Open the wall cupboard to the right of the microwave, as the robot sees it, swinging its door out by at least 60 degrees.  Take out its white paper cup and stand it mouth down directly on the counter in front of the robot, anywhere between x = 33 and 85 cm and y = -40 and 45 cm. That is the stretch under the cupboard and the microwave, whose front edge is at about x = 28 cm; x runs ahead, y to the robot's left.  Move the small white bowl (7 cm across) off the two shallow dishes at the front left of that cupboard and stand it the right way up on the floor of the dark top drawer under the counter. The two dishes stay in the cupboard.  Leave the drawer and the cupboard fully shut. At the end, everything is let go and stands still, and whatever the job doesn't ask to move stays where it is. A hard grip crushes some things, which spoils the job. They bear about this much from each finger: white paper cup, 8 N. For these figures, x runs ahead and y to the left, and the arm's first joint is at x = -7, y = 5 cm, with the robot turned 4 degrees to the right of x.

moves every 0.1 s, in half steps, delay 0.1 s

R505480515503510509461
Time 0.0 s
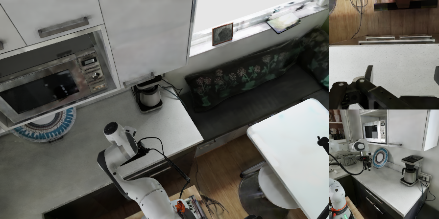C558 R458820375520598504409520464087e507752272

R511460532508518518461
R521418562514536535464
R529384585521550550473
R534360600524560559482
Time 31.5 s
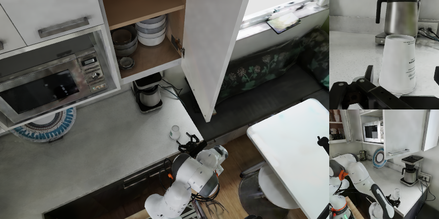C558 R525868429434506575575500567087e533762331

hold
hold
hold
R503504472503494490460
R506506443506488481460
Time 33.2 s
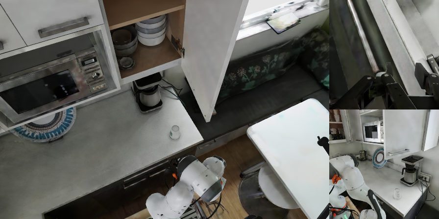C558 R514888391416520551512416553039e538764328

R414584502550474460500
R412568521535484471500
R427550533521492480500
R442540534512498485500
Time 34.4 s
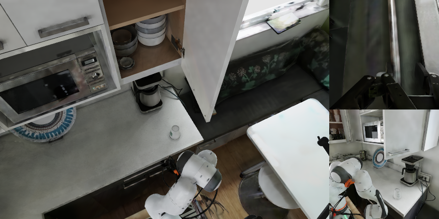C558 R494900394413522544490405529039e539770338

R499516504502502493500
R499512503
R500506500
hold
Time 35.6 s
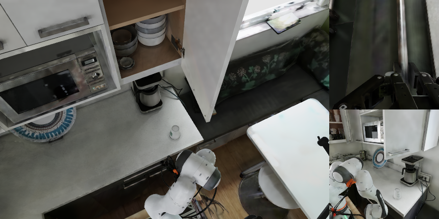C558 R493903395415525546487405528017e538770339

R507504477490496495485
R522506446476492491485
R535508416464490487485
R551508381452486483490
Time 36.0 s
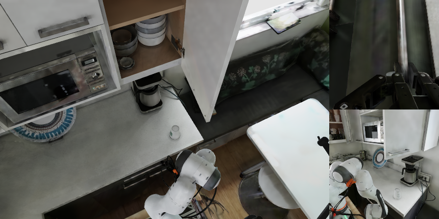C558 R494903394414526545487406530015e537769339

R563508356447484480490
R566508347449486481490
R567508348456486483490
R557508369464490487490
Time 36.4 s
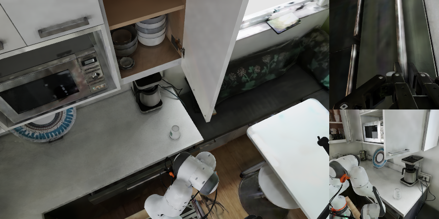C558 R501903379414539532479414546015e534764333

R547508389470492491490
R536508412477494493490
R529508429482496496490
R522508442484496497490
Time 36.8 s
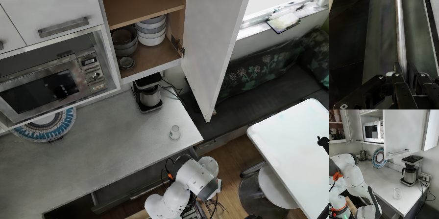C558 R507903365414544525474420554015e533761328

R520508447487496498490
R515508457487496498490
R512508462489496498490
R510508467489498498490
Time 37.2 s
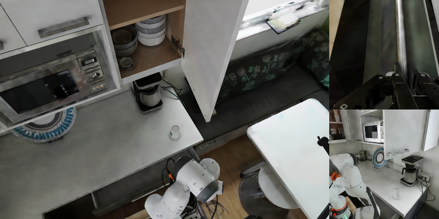C558 R509903361414545524474420555015e533760327

R509508470489498498490
R509508470489498498490
R509508470489498498490
R509508470489498498490
R509508470489498498490
R529490473489498498540
R549474477489498498540
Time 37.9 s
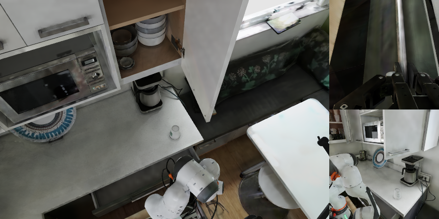C558 R509903361414545524474420555016e533760326

R558424495496498493540
R555372524505500490540
R531330542511500488540
R509310545514498485539
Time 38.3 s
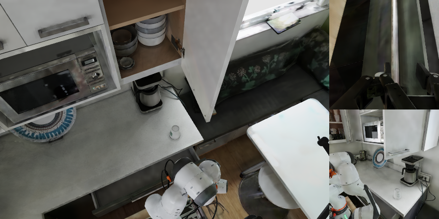C558 R515896363415547525471420553046e528757321

R487306542518496479531
R467312539521494474522
R448322539527488468514
R434330543533486466505
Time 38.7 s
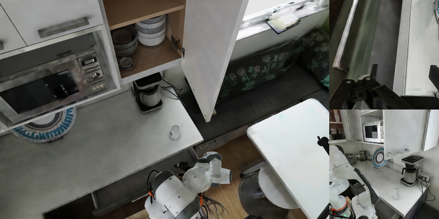C558 R516869373419551530463417542079e508749303

R426336549540484461500
R420344550543482460500
R420348550545480457500
R422350550547480457500
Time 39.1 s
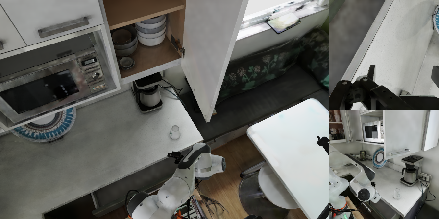C558 R506845383426558534444419517081e486750283

R428354554547480457500
R434354560550480454500
R437356568550480454500
R438356572550480455500
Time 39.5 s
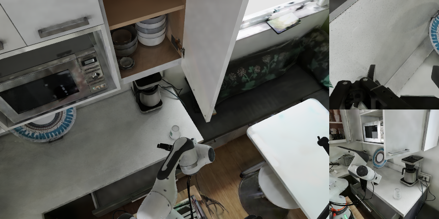C558 R494822392434562542429431490081e474758267

R440358579545480459500
R444360583542480462500
R447362592538482468500
R447364600533482472500
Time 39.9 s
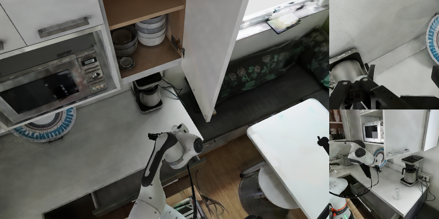C558 R483800402441563551419451467081e471762262

R450364608528482476500
R448366615526482478500
R450364620525482481500
R449364623524482483500
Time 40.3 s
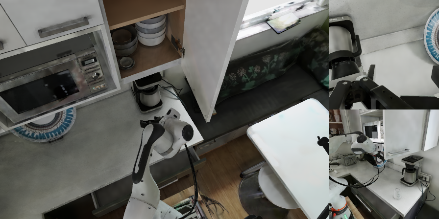C558 R474779414445561557417469453081e473759266

R452362626524482483500
R455362629523482482500
R465362632525482481500
R477362637525482479500
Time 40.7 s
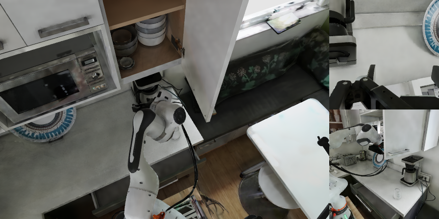C558 R465758429444556561420482443081e478754277

R486366644525480481500
R488366652524480483500
R482382665525472494500
R476394673525466504500
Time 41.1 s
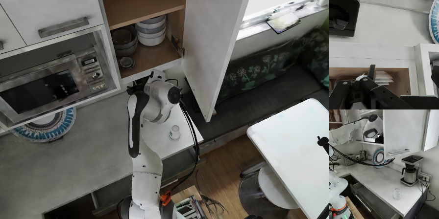C558 R459740446442552563425496434081e486749295

R478426660521464512500
R483448643517466518500
R496464601511476515500
R503472564508486510500
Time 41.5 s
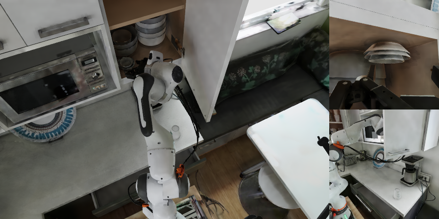C558 R453732465430544556437499423081e498750317

R507472533506494504500
R507474515
R506478506
R508486506
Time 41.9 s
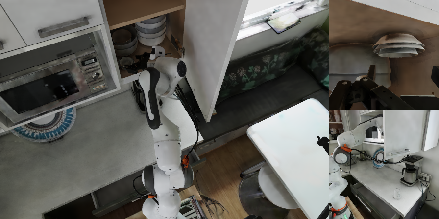C558 R453730471426540554440498420081e503753326

R508492506
R508500506
R506504504
R503504501
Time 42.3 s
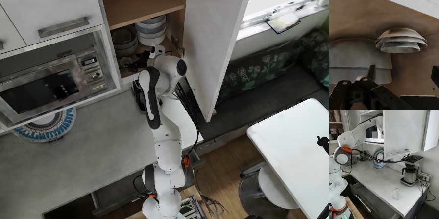C558 R454728471427540555440501420081e503753328

hold
R498500494
R500500494
R501500496
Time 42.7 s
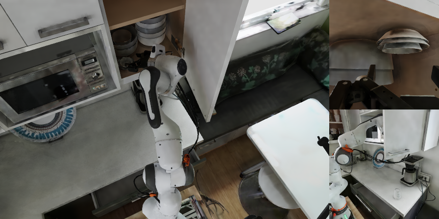C558 R454728472427540555440500420081e504754328

R501502496
R501502497
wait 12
R485512511
R468520524
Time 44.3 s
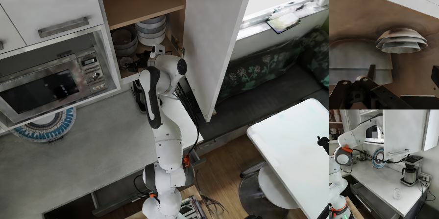C558 R454728471427541555440500420081e504754328

R455526534
R443528545
R450526545
R461524541504500505500
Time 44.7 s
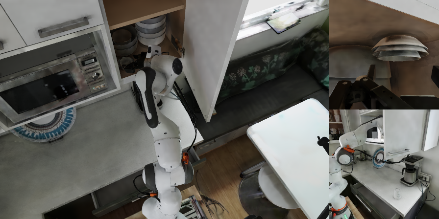C558 R449733473427543554441500420081e503754330

R474518534504500505500
R482512529504502505500
R485506524506502504500
R486500522506502504500
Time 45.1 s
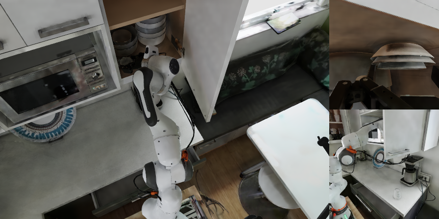C558 R446736476427543553441499419081e503755332

R487498519506500504500
R487496517506500504500
R487496517506500504500
R487496519506500504500
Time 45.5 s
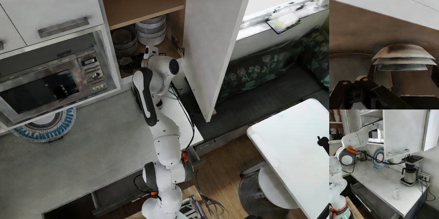C558 R446737476427543553441499420081e503755332

R489496517505500502500
R493498511
R498496507
R501496504
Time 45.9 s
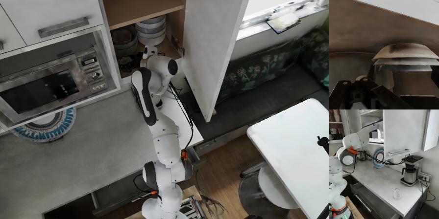C558 R445737478427541554440499420081e503756333

R503494501
R502494499
R500496500
hold
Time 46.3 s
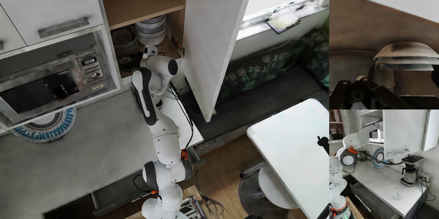C558 R445737478427541555440500420081e503756333

hold
hold
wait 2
R501500497500500500460
R501500497500500500460
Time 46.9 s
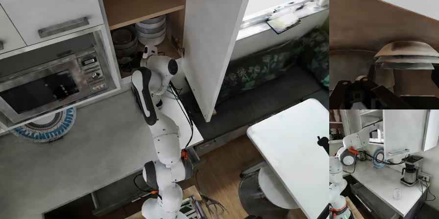C558 R445736478427541554440500420080e503756333

R501500497500500500460
R501500497500500500460
R501500497500500500460
R501500497500500500460
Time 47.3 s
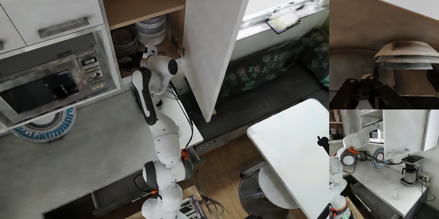C558 R445736478427541554440500420070e503756333

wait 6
R501486497
R501472497
R513454489
R527442480
R548448467
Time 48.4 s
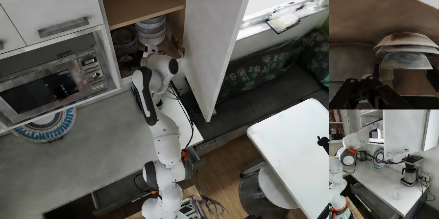C558 R446732477426540555441502419070e503756333

R563458455
R551474464494502500490
R531486473494500502490
R509496482
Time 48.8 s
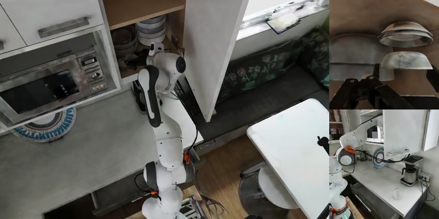C558 R454726473427540555440502420070e504755331

R499502490
R497504492
R500504494
R500504494
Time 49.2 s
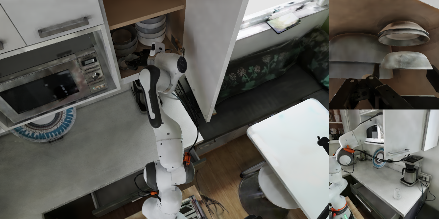C558 R454725472427540555441501419070e504755331

R501504496
R501504497
hold
hold
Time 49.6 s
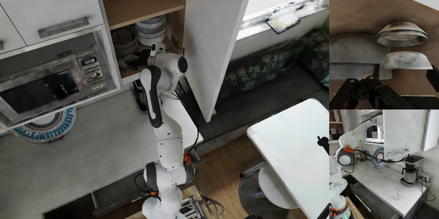C558 R454726472426540554441500419070e505755331

hold
hold
hold
hold
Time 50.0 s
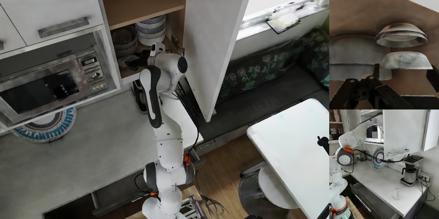C558 R454726471426541554441500419070e504755330

hold
hold
R514504478500508500490
R527510455500514500490
R549532414501524497490
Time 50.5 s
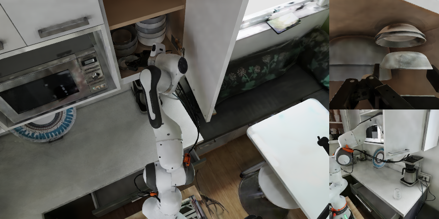C558 R454726470426540554440498420070e503754327

R567552380502534495490
R568592365503538490490
R562622359502540489490
R544658369502534489490
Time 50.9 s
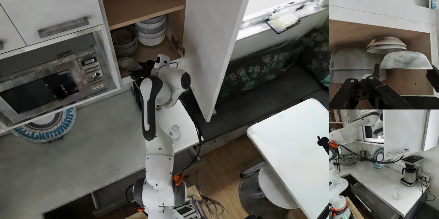C558 R460730456431539561433496426070e493749306

R530684384501530491490
R520690396504524492490
R510682404506518494490
R510672410507508496490
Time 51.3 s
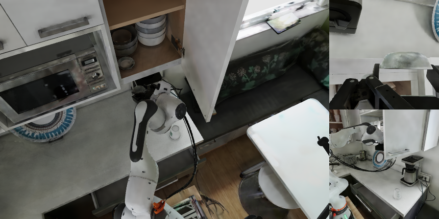C558 R464755440440542568424496435070e476753283

R510666416507500496490
R515662427507490496490
R519660439509484495490
R521658449507476496490
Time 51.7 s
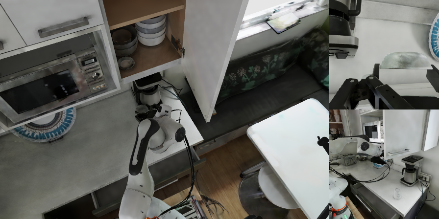C558 R467782428441542569423497436070e471758270

R518658454508472497490
R512658456506468498490
R509658459506466500490
R509658463504464501490
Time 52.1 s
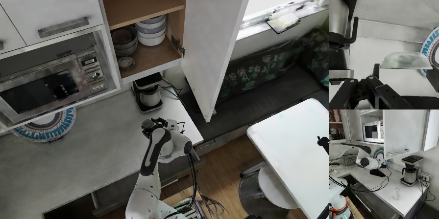C558 R473809420435542564429498429070e474757269

R507658466504464501490
R509658470505462502490
R509658471505462502490
R512658475505462502490
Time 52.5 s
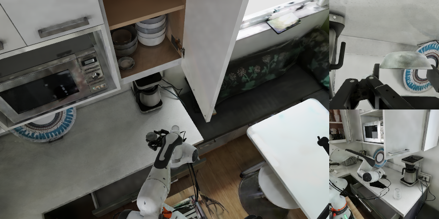C558 R476834412427542554440499420070e481752279

R515660476504462501490
R514650480503464501490
R512640485503466501490
R508616497503472501490
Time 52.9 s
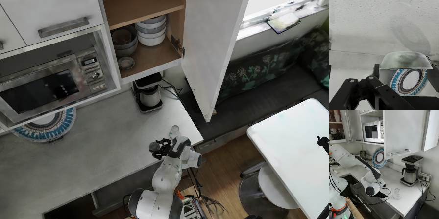C558 R479858405421542545450499413070e493748296

R503596508503478501490
R501572515504482501490
R499556517504484499490
R500540519503488497490
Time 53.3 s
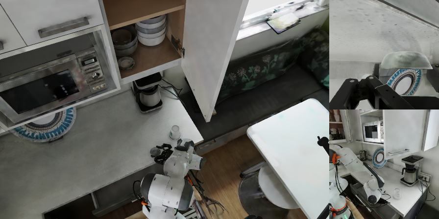C558 R480872403417540540456498410070e502749311

R500530519503490497490
R502520518504490494490
R502514518504490494490
R502512518504490494490
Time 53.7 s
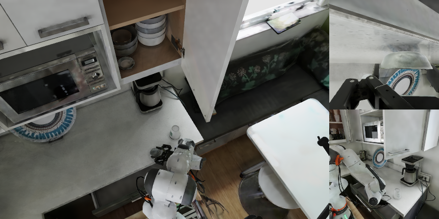C558 R480875403417539539457497410070e505750315

R501510516502492495490
R501512515502492495490
R501512515502492495490
R499512511502492495490
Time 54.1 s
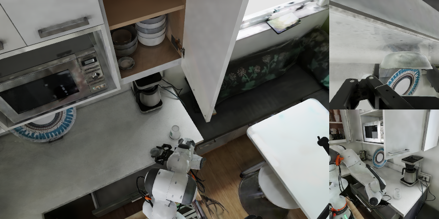C558 R480875404417539539457498410070e506750316

R498510507501492497490
R495508504499494498490
R494504502
R496500499
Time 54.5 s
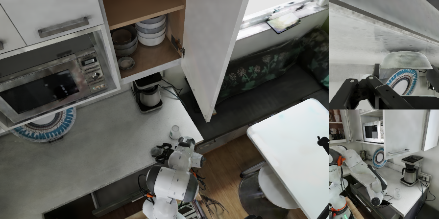C558 R481876406416540537460500408070e507751318

R497500497
R500500494
R501500496
R501500496
R501500496
R501500496
R501500496
R501500496
R501500496
R501500496
R501500496
R501500496
R501500496
hold
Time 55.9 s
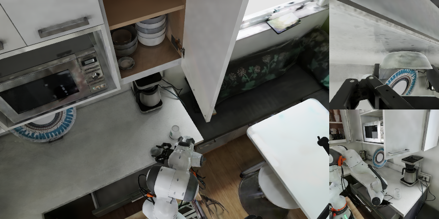C558 R480876406416540536461500408070e508751319

R499500498500500500517
R499500498500500500517
R499500498500500500517
R498496501500500500511
